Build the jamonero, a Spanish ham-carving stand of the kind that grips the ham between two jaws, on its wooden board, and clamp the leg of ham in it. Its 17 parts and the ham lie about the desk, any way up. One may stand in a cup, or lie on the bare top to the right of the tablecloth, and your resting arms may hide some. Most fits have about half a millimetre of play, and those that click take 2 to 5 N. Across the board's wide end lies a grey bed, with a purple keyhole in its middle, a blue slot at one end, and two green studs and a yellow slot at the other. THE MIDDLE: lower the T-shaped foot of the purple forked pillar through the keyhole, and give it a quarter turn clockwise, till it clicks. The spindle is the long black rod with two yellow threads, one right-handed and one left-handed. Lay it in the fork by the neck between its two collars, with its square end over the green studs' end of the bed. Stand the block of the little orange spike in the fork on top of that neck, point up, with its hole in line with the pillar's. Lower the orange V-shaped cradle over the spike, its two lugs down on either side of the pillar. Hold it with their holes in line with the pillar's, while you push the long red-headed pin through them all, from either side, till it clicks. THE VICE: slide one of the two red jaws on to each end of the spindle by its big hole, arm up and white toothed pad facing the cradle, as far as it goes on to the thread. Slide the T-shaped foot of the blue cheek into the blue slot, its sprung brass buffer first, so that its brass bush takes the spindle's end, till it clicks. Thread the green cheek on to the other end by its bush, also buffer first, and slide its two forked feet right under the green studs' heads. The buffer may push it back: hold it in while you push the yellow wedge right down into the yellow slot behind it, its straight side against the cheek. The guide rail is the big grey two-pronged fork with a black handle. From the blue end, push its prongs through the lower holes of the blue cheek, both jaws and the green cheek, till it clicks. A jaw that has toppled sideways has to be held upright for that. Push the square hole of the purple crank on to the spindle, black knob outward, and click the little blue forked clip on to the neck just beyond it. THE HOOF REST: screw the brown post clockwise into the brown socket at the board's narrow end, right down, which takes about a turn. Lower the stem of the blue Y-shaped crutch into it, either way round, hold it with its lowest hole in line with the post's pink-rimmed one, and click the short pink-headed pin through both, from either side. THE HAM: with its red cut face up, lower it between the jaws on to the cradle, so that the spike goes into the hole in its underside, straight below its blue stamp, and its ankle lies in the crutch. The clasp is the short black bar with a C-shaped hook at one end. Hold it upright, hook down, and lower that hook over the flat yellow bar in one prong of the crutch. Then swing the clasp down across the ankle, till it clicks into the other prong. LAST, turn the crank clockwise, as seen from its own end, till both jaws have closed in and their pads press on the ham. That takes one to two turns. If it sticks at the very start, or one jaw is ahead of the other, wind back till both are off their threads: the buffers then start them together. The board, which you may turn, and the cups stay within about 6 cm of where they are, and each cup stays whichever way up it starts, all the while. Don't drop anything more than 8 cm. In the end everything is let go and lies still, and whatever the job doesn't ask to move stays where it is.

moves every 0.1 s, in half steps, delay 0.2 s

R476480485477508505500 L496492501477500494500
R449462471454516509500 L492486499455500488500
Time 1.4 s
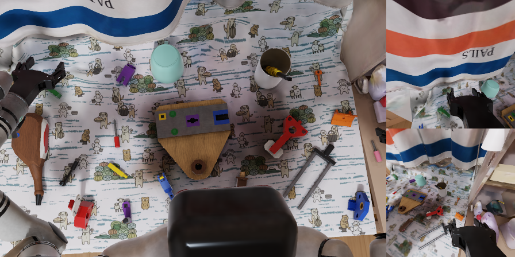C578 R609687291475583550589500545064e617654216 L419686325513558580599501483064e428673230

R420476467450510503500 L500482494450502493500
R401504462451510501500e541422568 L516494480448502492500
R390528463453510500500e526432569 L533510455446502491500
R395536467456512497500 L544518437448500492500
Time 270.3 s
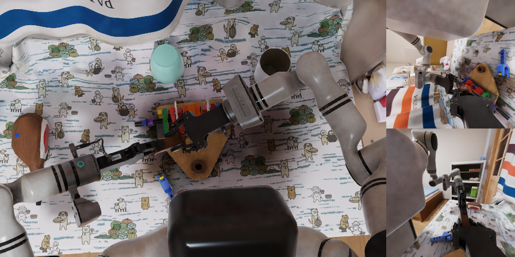C578 R489694282415538463459499591031e585662267 L483692280585538536466593484021e429672202

R530452498524512511500
R559470500532520518500 L508500495505516517490e463488521
R593494508536526519500 L517502489511532534490e440484549
R615522516522526514500 L516506491519540543490
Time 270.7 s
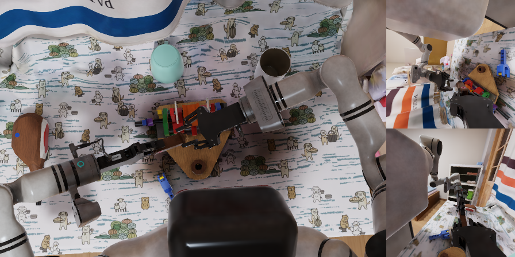C578 R496686284411536472465486592031e593663261 L484692280585539535464592485021e428672204

R620536520511522510500e530512417 L517510489519540541490
R623548523501520504500e519502447 L519512490520542539490
R618550519497518503500 L519514490521544537490
R619550517492516499500 L519516490522544533490
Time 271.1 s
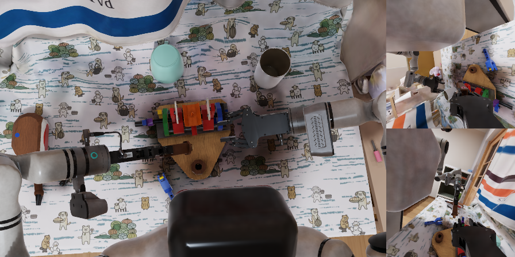C578 R519690288405531492482468593031e603666243 L488693277579558518440580507021e418669216

R620550515487516495500 L519518490522544533490
R621546507480516491500 L520520492523546532490
R621542501475518487500 L521520495523546532490
R572522500484510490500 L521520495523546532490
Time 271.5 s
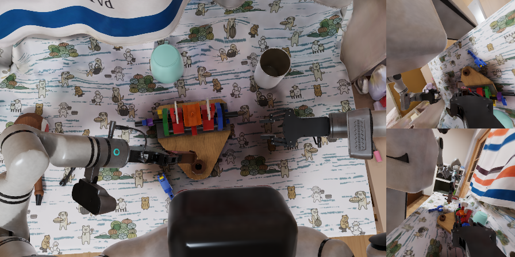C578 R544701291405532502493474596031e608663240 L492697274567574504430561538021e416665234

R523506500495502496500 L521520495523546530490
L523520495521546529490
L523520495521546531490
L524520498519548530490
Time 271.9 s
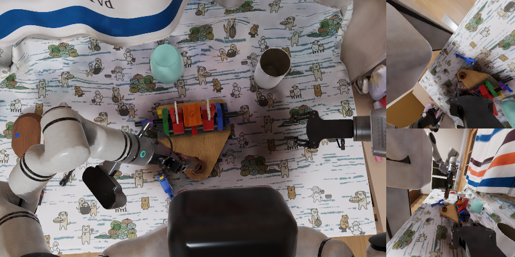C578 R556705291407537505498483599031e612659242 L496701272549587497437538568021e421660251

L523518500519548530490
L523518502518546532490
L525516502516546533490
L524512504513546534490
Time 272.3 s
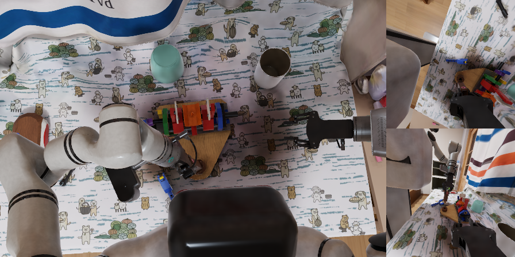C578 R556705291407537505498483599031e612659242 L500706271528596496457516589021e434654266

L523510506512546536490
L516524504508530524490e565456527
L510540501504512512490e524478511
L502526505
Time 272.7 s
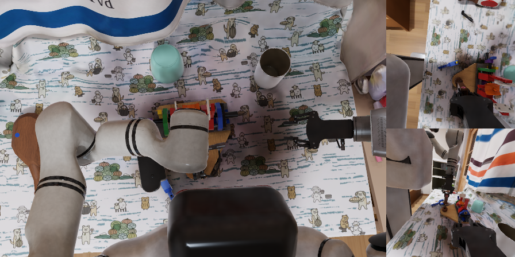C578 R556705291407537504498483599031e612659242 L504710272503600499484502599021e452646276

L502508505
hold
hold
hold
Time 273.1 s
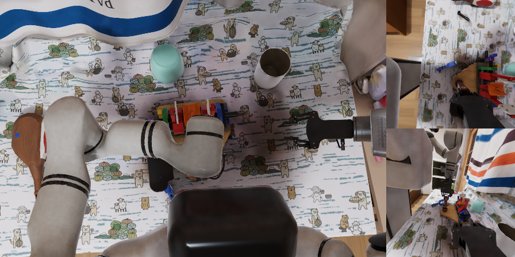C578 R556705291407537504498483599031e612659242 L505714272499600500487500599021e455644277

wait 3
L502506501498502499490
L502510501
L502510501
L501508498
L501508498e498490506
L501508498e498488506
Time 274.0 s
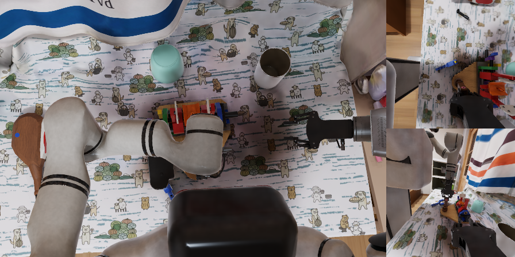C578 R556705291407537504498483599031e612659242 L505715272500600499488501599021e454644277

hold
hold
hold
hold
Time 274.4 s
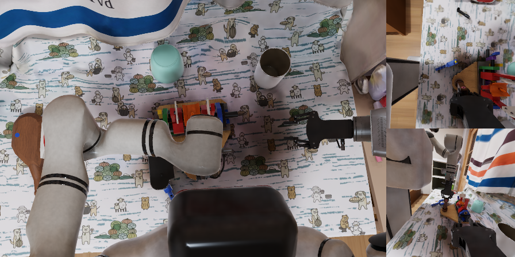C578 R556705291407537504498483599031e612659242 L505717272500600499488501599021e454643277

L500500500500512500490
L500504500500524500490
L500506500498556499490
L500508500498586499490
L500504500500594500490
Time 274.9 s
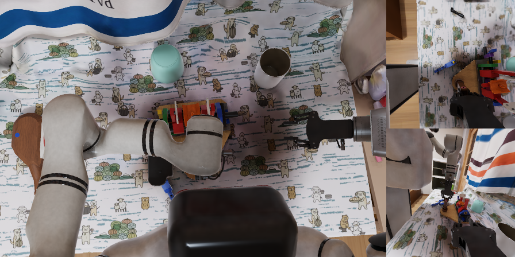C578 R556705291407537504498483599031e612659242 L505717272500600499504501600021e454642278

L499498502500594500490
L497494503500596500490
L499492504500596500490
L499498504501594498490
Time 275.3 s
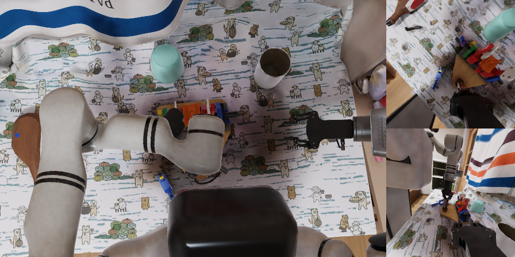C578 R556705291407537504498483599031e612659242 L505717272500600498568502573022e454637279

L501506504501594498490
L501506503501594498490
L501502504501594498490
L501502504501596498490
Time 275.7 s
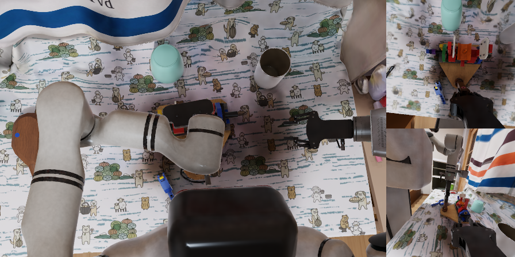C578 R556705291407537504498483599031e612659242 L505717272499600498598501518022e454634281

L502506505501596498490
L503508503501594498490
L505506504501594498490
L506500502499594497490
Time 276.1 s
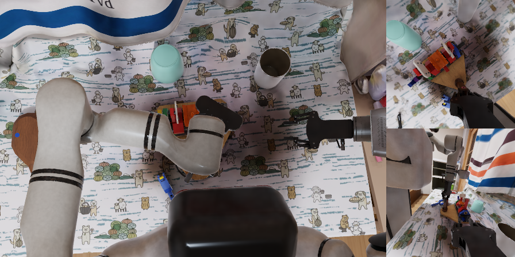C578 R556705291407537504498483599031e612659242 L504717272498600498580500440022e454631281

L504494501499594497490e497494501
L504490501499574496490e496498501
L504496499499552497490
L504502499501538498490
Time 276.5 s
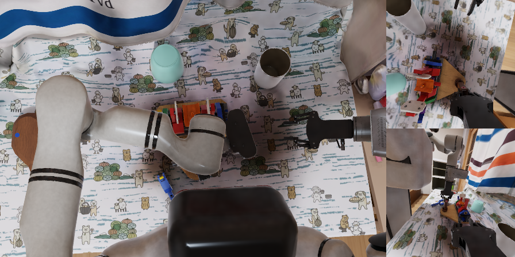C578 R556705291407537504498483599031e612659242 L505717272498600499524499403021e455629282

L504506499501530498490
L504504499501516498490
L504504499
L504506499
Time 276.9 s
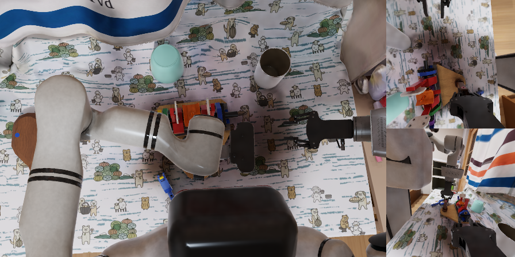C578 R556705291407537504498483599031e612659242 L504718272499600499497499400022e454628282

L504506499
L500500500
hold
L500498500
hold
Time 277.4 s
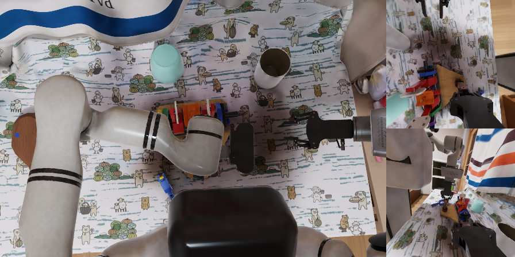C578 R556705291407537504498483599031e612659242 L504718272499600499497499400022e454628282

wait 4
L500500500499500502524
L500500500499500502524
L500500500500500500520
L499500497500500500505
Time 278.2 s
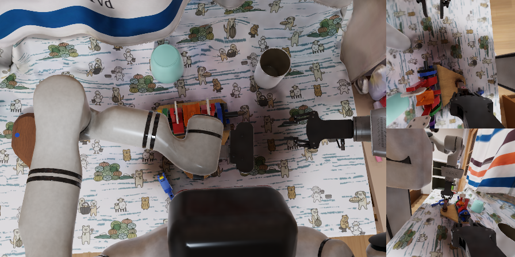C578 R556705291407537504498483599031e612659242 L504718272499600499497499400031e454628282

hold
hold
hold
L499502502502456501500
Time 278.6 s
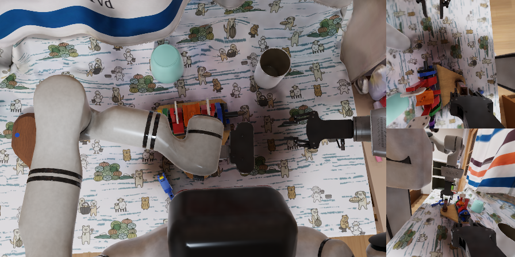C578 R556705291407537504498483599031e612659242 L505718272499600499497499400044e454628282

L500502500501410503500
L498502499499398502500
L498500499500398500500
L498500499501398503500
L499502497501400503500
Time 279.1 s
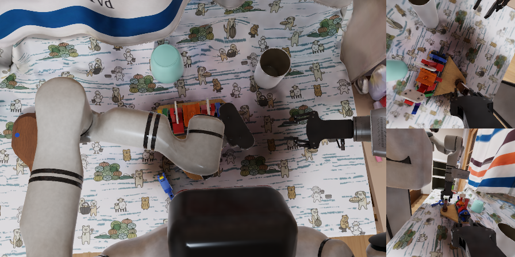C578 R556705291407537504498483599031e612659242 L505718273499600499557500418044e454631281

L501502498502398501500e500534489
L499502497502398501500e498536489
L499502496499398502500
L499502497499398502500
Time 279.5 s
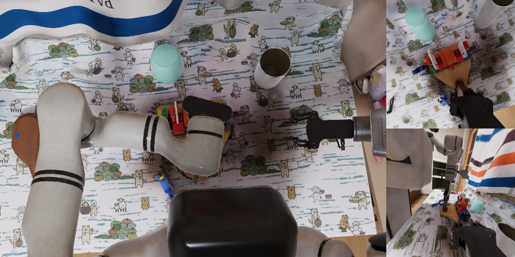C578 R556705291407537504498483599031e612659242 L505717273499600500596501473044e454635280

L499502497500398500500
L499502497500398500500
L499502497499398502500
L499502497501398503500
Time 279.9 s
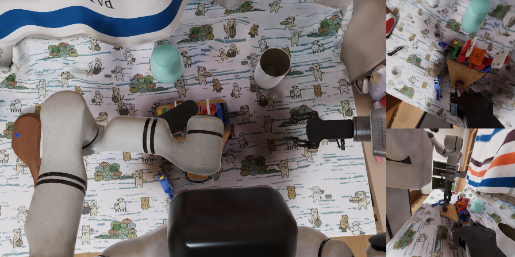C578 R556705291407537504498483599031e612659242 L505718273499600499582501557044e454641278

L499502497501398503500
L499502496500400500500
L499502496500444500460e499506497
L499502497500488500460e499494504
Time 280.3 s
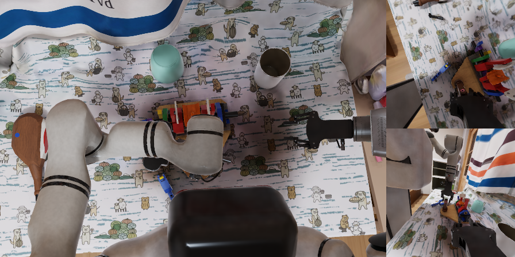C578 R556705291407537504498483599031e612659242 L504718273499600499518501598044e454645276

L500498500500500500468
L500500500500500500479
L500500500500500500479
L500500500500500500479
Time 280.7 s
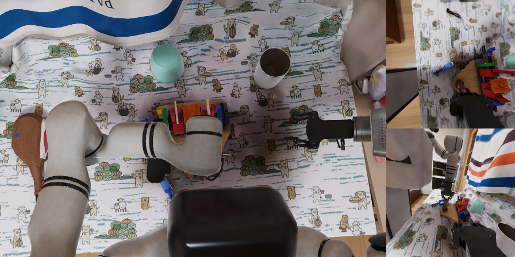C578 R556705291407537504498483599031e612659242 L504718272499600499503501600021e454646276

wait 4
L500500500500512500490
L500504500500524500490
L500506500500562500490
L500506500498594499490
L500502500498604499490
L498498499498602499490e498462516
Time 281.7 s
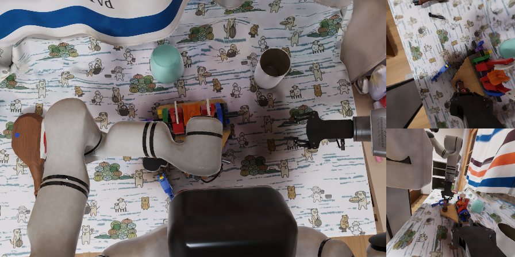C578 R556705291407537504498483599031e612659242 L504718272499600499527501596021e454645276

L499494497498604499490
L499498496498604499490
L501502496498604499490
L502506494498604499490
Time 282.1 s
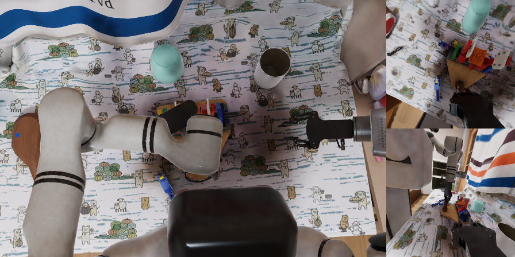C578 R556705291407537504498483599031e612659242 L504718273499600500587501549022e453638279

L501508496498604499490
L499506496497604501490
L498502495497602501490
L496496494497602501490e501490503
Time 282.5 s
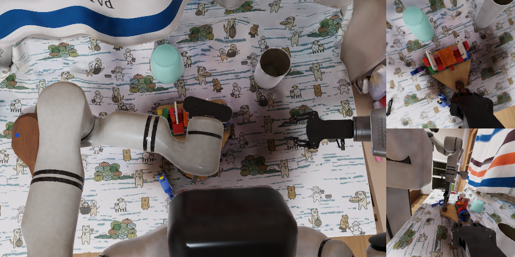C578 R556705291407537504498483599031e612659242 L505719273499600500593501462021e454634281

L493496495497602501490
L492502497497602501490
L494504498499578502490
L494506500499554502490
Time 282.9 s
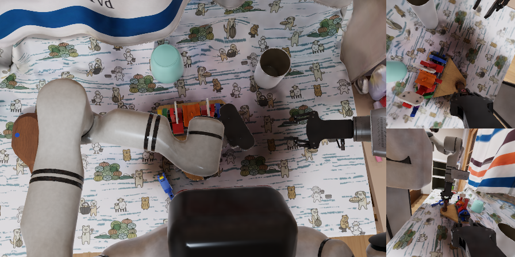C578 R556705291407537504498483599031e612659242 L505719273500600500548500412022e454631281

L500500500500500500490
L500500500500500500490
L498500499500514500490
L498500499500506500490
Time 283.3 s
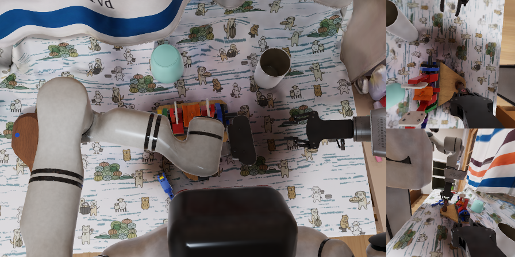C578 R556705291407537504498483599031e612659242 L506719272500600499514499401021e454630282

hold
hold
L498500499500500500514
L498500499499500502509
L500500500499500502507
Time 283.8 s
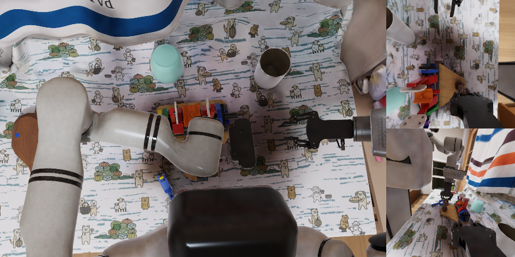C578 R556705291407537504498483599031e612659242 L506719272500600499510499400022e454630282

hold
hold
hold
hold
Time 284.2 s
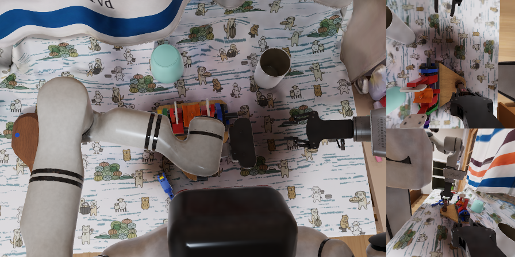C578 R556705291407537504498483599031e612659242 L506719272500600499510499400030e454629282

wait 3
L500478500
L500456500
L468448499493516502500
L436450496487532508500
L433478497484542503500
L450504497483550494500
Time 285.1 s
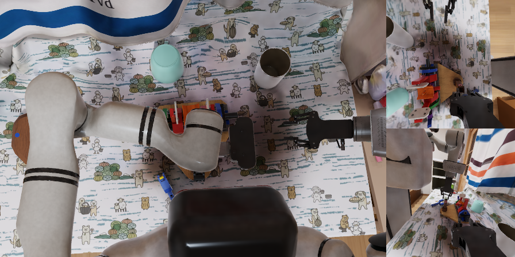C578 R556705291407537504498483599031e612659242 L502711271498600495500495400030e452626282

L462524493485550488500
L470532489487548483500
L474536484490550480500
L474540482493548478500
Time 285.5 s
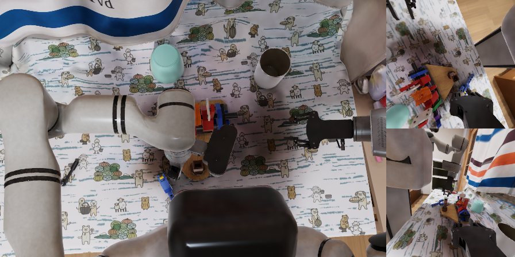C578 R556705291407537504498483599031e612659242 L493712270499599485462486409030e441626281

L477540477494548476500e443544469
L473540473495548477500e443544465
L472540466496548475500
L469538463496548475500
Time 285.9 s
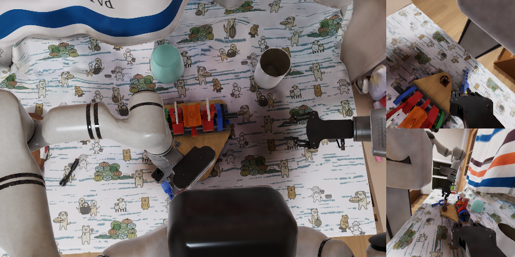C578 R556705291407537504498483599031e612659242 L488719265508597479427491432030e430633276

L478524477498526487500
L492508493
hold
hold
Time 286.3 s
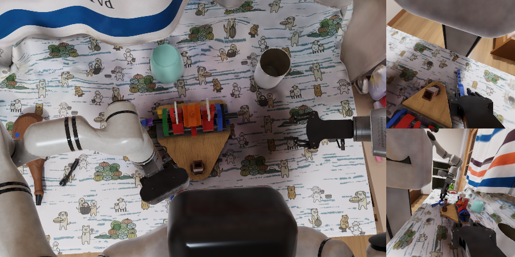C578 R556705291407537504498483599031e612659242 L483725260514596474412500453030e421638270

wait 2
L503518499
L504532495
L505534491
L505522493
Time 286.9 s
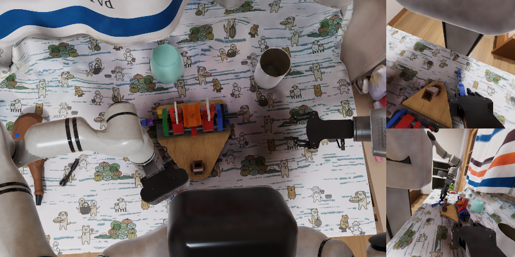C578 R556705291407537504498483599031e612659242 L483727260514596475412500453030e421639270

L504518495
L504516495
L504516495
L504514495
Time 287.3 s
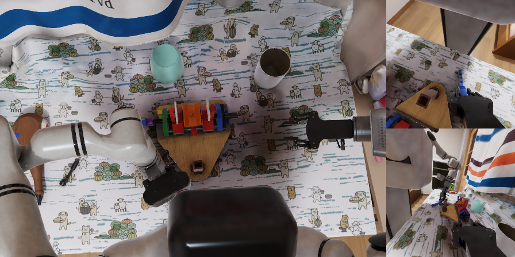C578 R556705291407537504498483599031e612659242 L484732259514596474412500453030e422642269

L504514495
L503510497
L501508498
L501510498
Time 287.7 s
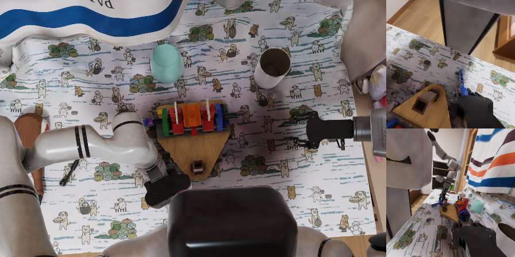C578 R556705291407537504498483599031e612659242 L484735258514596474412500453030e423644268

L501506496500500500470
L503502499500500500470
L503500499500502500481
L501500498500502500481
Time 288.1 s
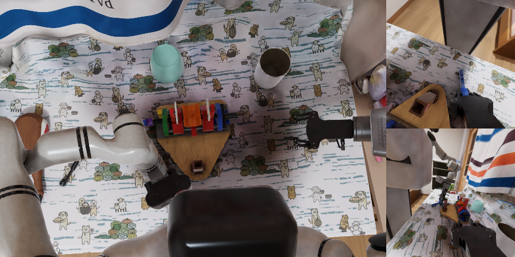C578 R556705291407537504498483599031e612659242 L484736258514596474412500453019e423644268

L500500500500500500481
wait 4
L500474500498492499490
L502446501494484500490
L503446503487466502490
L504458508482450502490
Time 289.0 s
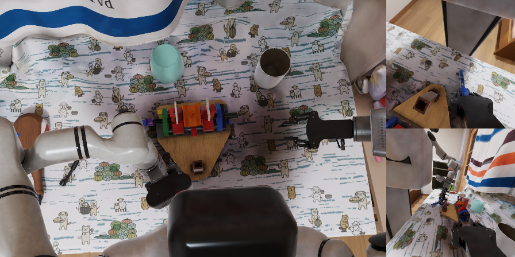C578 R556705291407537504498483599031e612659242 L485734258515595474413500451020e422644268

L504464508480444501490
L506462506478442503490
L508462507477444505490
L507460509476446506490
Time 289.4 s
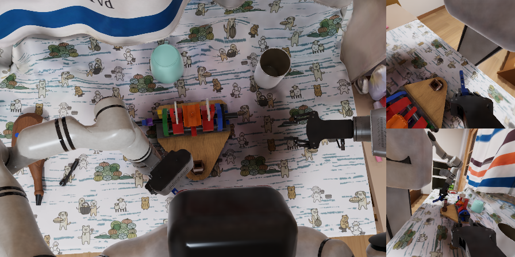C578 R556705291407537504498483599031e612659242 L487723259525592469437491423020e417640267

L510460508475446506490
L510460508475446506490e486504486
L510458508475446506490e488504487
L512460507472446507490
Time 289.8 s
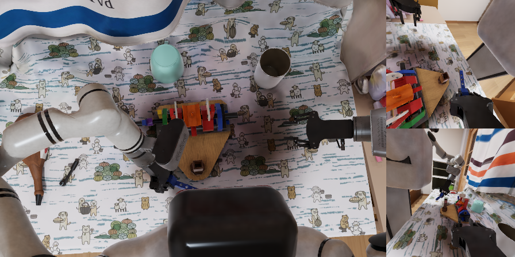C578 R556705291407537504498483599031e612659242 L489716261534588466469476408020e414638265

L514460509472448507490
L513458511472450507490
L514458509470448506490
L514460509469448508490
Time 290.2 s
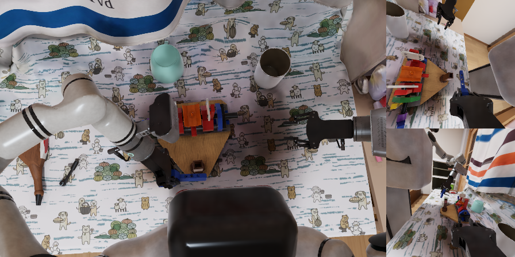C578 R556705291407537504498483599031e612659242 L492707263544582464512455412020e412638263

L515462512469450508490
L515462512470450506490e491502490
L515462512470450506490e490506488
L512466507468452507490
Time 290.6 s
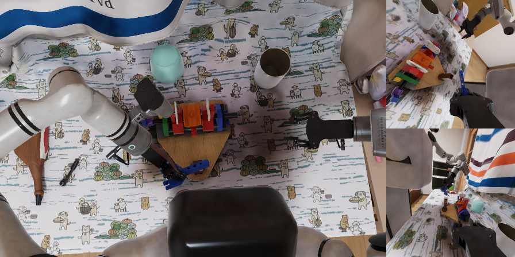C578 R556705291407537504498483599031e612659242 L495699265553577465546439435020e409635262

L514468507468452507490
L516468510468452506490
L516470510468452506490
L514472509466450505490
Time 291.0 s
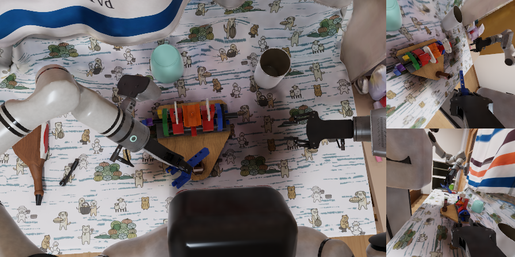C578 R556705291407537504498483599031e612659242 L498692267561573468568431473020e407635260

L514474509466452505490e486506480
L512476508464452504490e488510481
L513482505465454502490
L512484507466454500490
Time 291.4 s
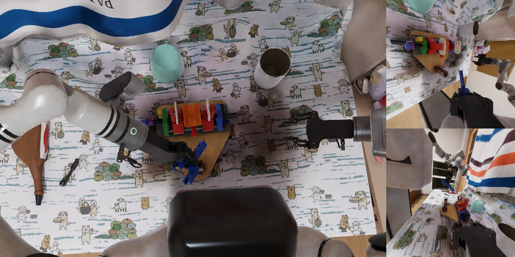C578 R556705291407537504498483599031e612659242 L500687270568569474573433511020e404633257

L510488508464452500490
L509490505464452500490
L507496505464454500490
L507498505463454497490e487514466
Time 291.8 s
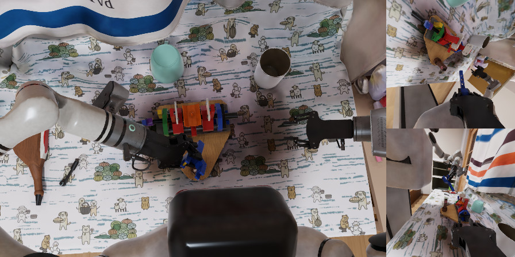C578 R556705291407537504498483599031e612659242 L503683271575564481562442553020e401633253

L506504502461454497490e487522459
L506508502462454495490
L504516501462454493490
L502520501463454491490
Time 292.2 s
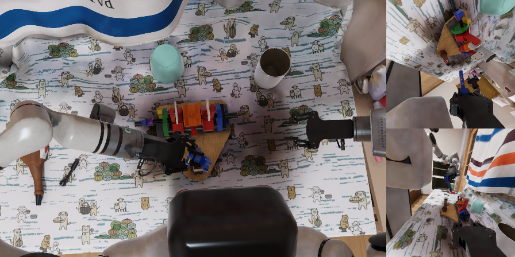C578 R556705291407537504498483599031e612659242 L504683272581558492534465587020e398635244

L499528497462454488490
L497532497462456488490
L499542497474472491490
L502548501489486496490e517548466
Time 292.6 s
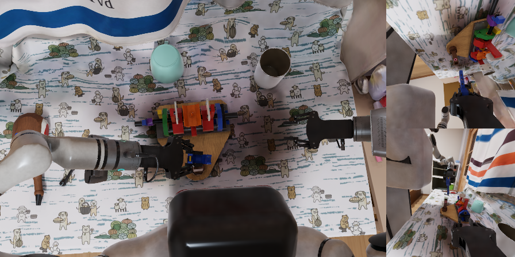C578 R556705291407537504498483599031e612659242 L505688272585552504501490600020e395639234

L502532501494494498490e514536479
L503510497
hold
hold
